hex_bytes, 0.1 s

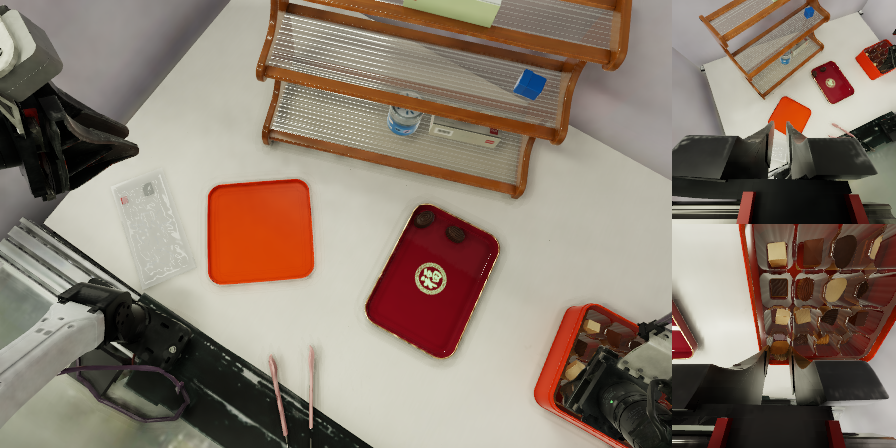R 375 695 -68, 18 93 31, 87 0 -49, 28. L -210 390 199, 73 48 49, 56 -1 -83, 20. Camera 762, 1 96 27, 100 -1 0

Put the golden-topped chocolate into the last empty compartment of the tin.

8008008007EF7FA81EC14800800800800800800C54
